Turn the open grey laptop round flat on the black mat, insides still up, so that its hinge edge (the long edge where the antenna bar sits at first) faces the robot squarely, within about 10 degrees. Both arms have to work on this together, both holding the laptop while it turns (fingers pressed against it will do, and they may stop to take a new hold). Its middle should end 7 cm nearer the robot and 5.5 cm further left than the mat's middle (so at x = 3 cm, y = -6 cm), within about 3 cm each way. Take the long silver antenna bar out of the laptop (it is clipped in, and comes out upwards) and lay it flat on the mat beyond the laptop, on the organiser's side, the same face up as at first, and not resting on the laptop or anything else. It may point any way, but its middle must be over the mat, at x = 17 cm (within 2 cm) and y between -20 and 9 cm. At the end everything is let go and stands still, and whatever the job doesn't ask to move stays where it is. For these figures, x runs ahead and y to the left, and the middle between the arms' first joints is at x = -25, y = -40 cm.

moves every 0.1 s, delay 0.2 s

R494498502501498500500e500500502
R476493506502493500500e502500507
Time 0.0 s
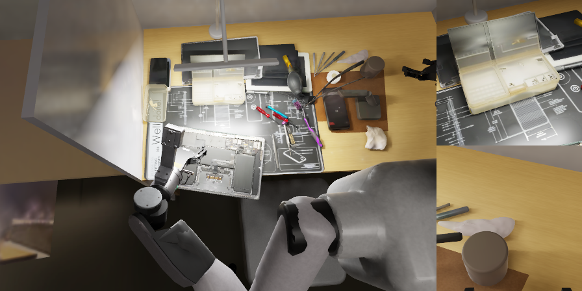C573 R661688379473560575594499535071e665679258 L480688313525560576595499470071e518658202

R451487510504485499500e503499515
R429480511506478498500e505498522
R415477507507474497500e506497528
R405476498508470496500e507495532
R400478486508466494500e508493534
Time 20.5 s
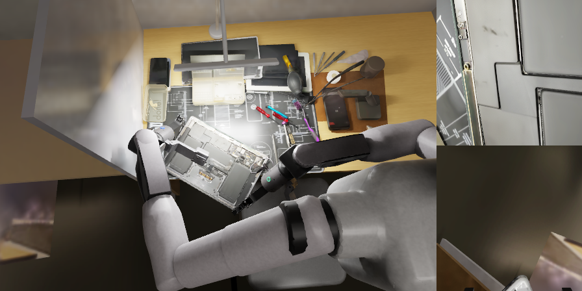C573 R518720265448577463438436455071e630664306 L469723344525578558454562436000e478649234

R494496501498501503500 L515499505500506497500e493493509
R494496502 L514499504499506498500e492492509
R494497502499501502500 L514500503499506498500
R493497502499501503500 L514500504499506497500
R493496502499501503500 L515500504499506497500
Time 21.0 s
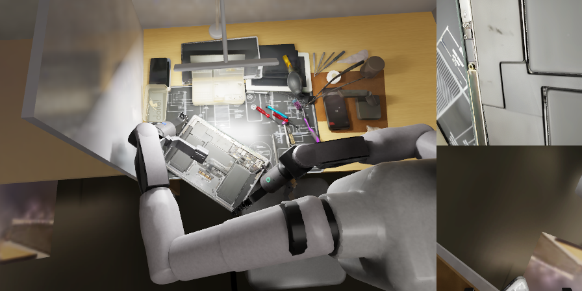C573 R516719264446574460440433457071e630665304 L472723346530578555451562439000e476647238

R493497502499502503500 L515499503499506498500e494494509
R493497502499502503500 L515499503500506497500e493492508
R494497504499502502500 L514500502499506498500
R494498505 L513500503499505498500
R493497504500502502500e500504494 L514500503499505497500
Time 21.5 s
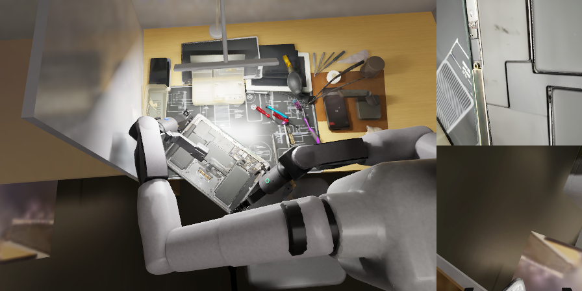C573 R514719263443571459442430459071e630666303 L476723348535578552448562442000e474645243

R492497503500503503500e502506492 L515500503499506496500e496495511
R492496503498505504500 L516500502499506496500e495493512
R492496505498505503500 L514500501498506497500
R493497505499505503500 L515500501498506497500
R492497505499505504500 L515500502499506497500
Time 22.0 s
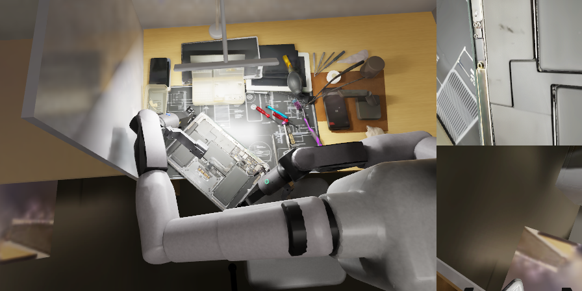C573 R512718262438567459443426463071e631668300 L480723350542578547445563445000e473644248

R493497506499505503500 L515500502499506497500e497495511
R493497506499505503500 L515499502499505497500e496493510
R493497506499505504500 L514500500499506498500
R493497507499505503500 L513499500500506498500
R493497507499504503500 L515499501500505498500
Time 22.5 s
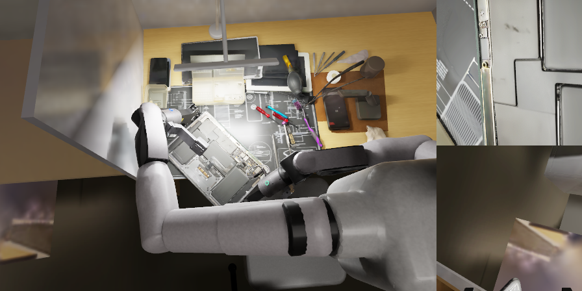C573 R510718261433563461445422469071e632670298 L483723352546577544443563448000e472643253

R493497507499504504500 L516500501500505498500e497495508
R493498508499505503500 L515500501500506498500e496493510
R493498508499505503500 L512500499499506499500
R492498508500505503500 L512500500499506499500
R493498508500505503500 L514499500500506498500
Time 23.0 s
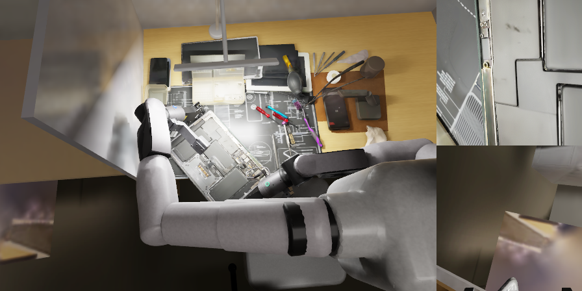C573 R507717261428558462448418474071e634672296 L487723353550577540439564453000e472643257

R493498508499505504500 L515499500500505497500e499496508
R493498508499505504500 L515500499499506498500e498494509
R493499509499505503500 L512500499499506499500
R492498509499505503500 L512500499499506499500
R492498508500505504500 L514500499500506498500
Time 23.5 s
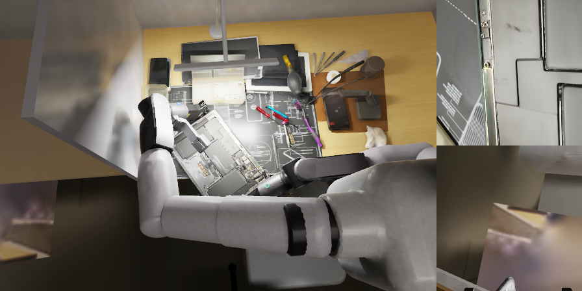C573 R504717261423553464452415479071e634673294 L491723355553576537436564459000e472642261

R491498508500505504500 L515499498500506498500e499495509
R491498508499504504500 L514499497499506498500e498492510
R491498508499504504500 L512500497499506499500
R490498509500505504500 L511500497499506499500
R490498509500505504500 L512500497499506499500
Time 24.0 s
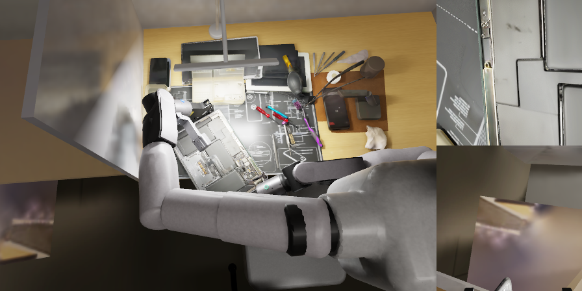C573 R502716261418547466456412483071e634674292 L496723355557576533433566464000e472641264

R491498509499505504500 L512500497498506498500
R491498509499505504500 L513500496498506498500e499493511
R491498509500504504500 L513500496499506499500e498491511
R493499508500503502500e497500500 L507501495499505500500e499495506
R493499509500503502500 L507500496498504500500
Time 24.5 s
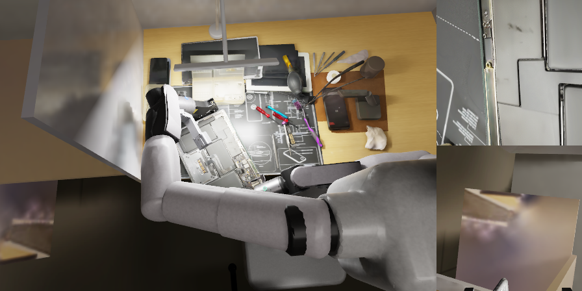C573 R498716261414540469462408487071e634675290 L500723356560575528431566470000e473640268

R492498510500503503500 L509500496498505499500
R491499510501503502500 L511501496499506499500
R493500509e496498503 L508501496499504499500e500496505
R493500509 L508501495498504499500e499494506
R495500509 L506501495498503500500
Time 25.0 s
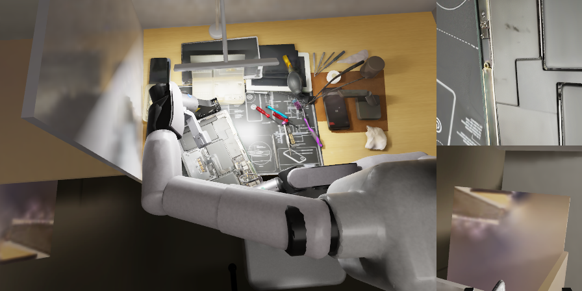C573 R495716261412537470465407489071e632675289 L503723356561575524429566475000e473639271

R494499510 L507501495499503500500
R493500510 L509500495499504499500
R495500510e496497504 L507501495498503499500e500495505
R496500510 L506501495498503499500e499494506
R495500511501503501500 L506501495499503500500
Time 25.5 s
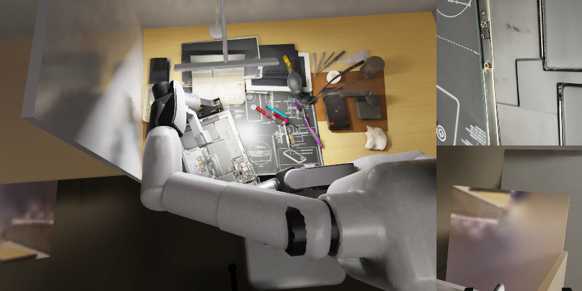C573 R494716260412537470465407489071e630674289 L505723356563575521428566478000e473638273

R495499511500503502500 L506501495499503500500
R498500510501503501500 L504501496
R499501509e500499503 L502501496e499496504
R500501509 L501501497498500499500e499494503
R502501508 L499501497498499499500
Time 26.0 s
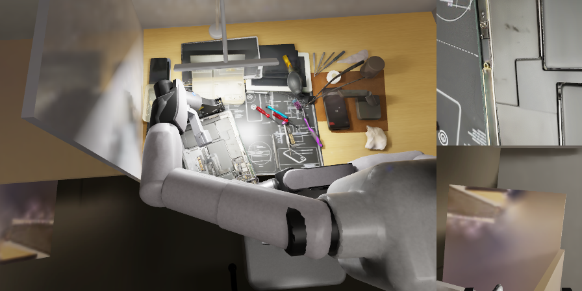C573 R493715261411535471466406489071e630674289 L505723356563575520428566479000e473636275

R503501507 L498501498499498500500
R504502506501501499500 L497501499
R504503504 L496500499499499500500
R504503503 L495500500499498500500
R504504502501500498500 L496500502e498492503
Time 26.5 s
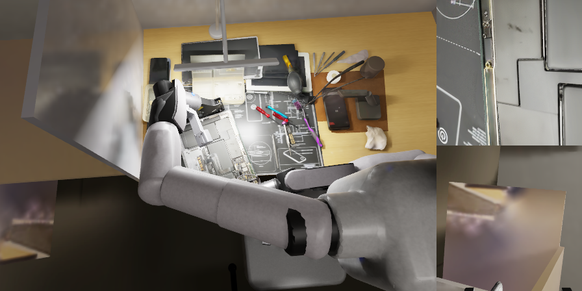C573 R494715261411535472466406489071e631674290 L504723356563575520428566477000e472635276

R505504501 L496499503500498500500e498491504
R504502501 L495499502
R502502501 L497499501
R501502501
R501502500
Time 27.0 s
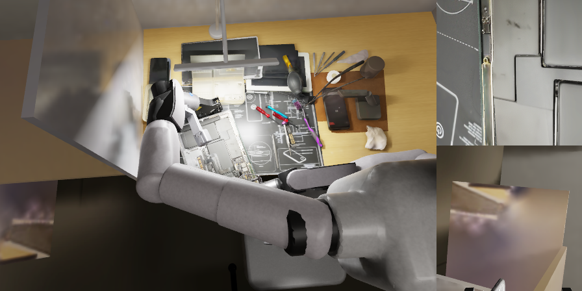C573 R495716261411537472465407489071e632674290 L503723356562575521429566475000e472633276

R501502500
R501502500
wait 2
R501493500 L499490500501498499500
R501486500 L497480499501496499500
R501482501 L493485496500494500500
R502484502500500499500 L492493494500492500500
R503485503500501498500 L492498492500491500500
R502484503 L492498491500492500500
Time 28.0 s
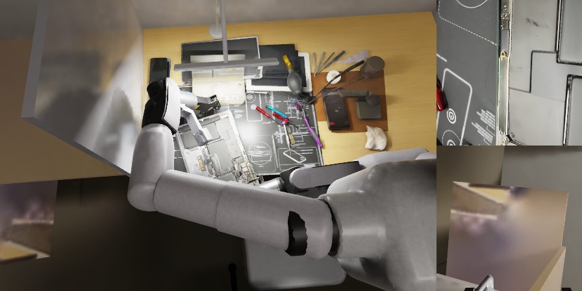C573 R496711261412539472463408488071e633674292 L501718356560575528432566469000e469629270

R506488505501501497500 L491498490500490500500
R510493508502501494500 L489498491500488500500
R510493508502501494500 L489499489499489500500
R510495509502501494500 L489500489500489499500
R510496509502501494500 L489501488500488499500
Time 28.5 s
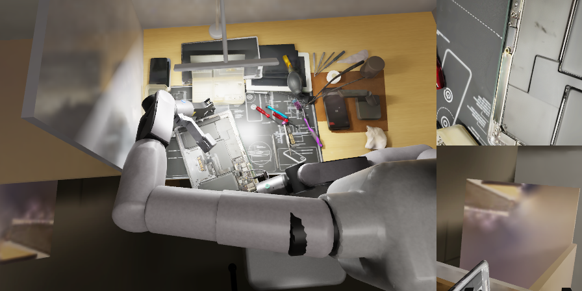C573 R500707264415547474455412487071e635673294 L495716352553575540439566456000e466623261

R510497509502502495500e505500501 L489502487499488500500
R510498508501502495500e505500501 L490501488499489500500
R511499508501501494500 L490501488499489500500
R510499508502501494500 L489501489499489500500
R509499509502502494500 L490501489500488500500
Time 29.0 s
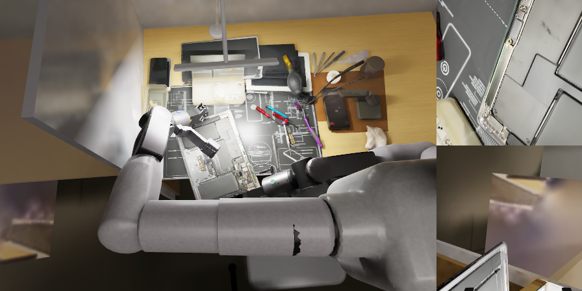C573 R506706268422558478444419486071e637672296 L488715348542574552452567443000e464616252

R510500508501501494500 L489501489500488500500
R510499509501501495500 L491502487499489499500
R510500510502501494500 L490501489500489499500
R511500509502502494500 L490501489500488500500
R510499508502502494500 L490501489500488500500
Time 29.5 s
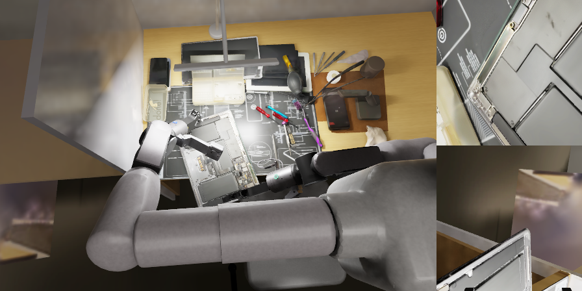C573 R511707272428567481435426485071e638671298 L483715344531574560465568435000e464610248

R510500508501501494500 L491501489500489499500
R509500509502501494500 L490501489499488499500
R509500509502501494500 L490501490499489500500
R509499507501501495500 L491501490500489500500
R509499508502501495500 L490501490500488499500
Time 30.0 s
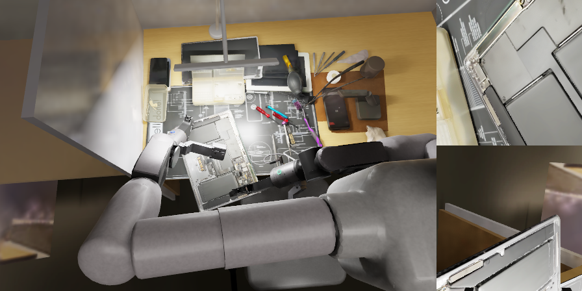C573 R518709277437577485425436485071e637669301 L476715340515574566482568429000e464605244

R509500508502501494500 L490502489500489499500
R509501508502501494500e497488515 L490501490500488500500
R509500508502501494500e496486518 L490502490500488500500
R510501510503501494500 L492501491500489499500
R504499505 L495501494500494500500
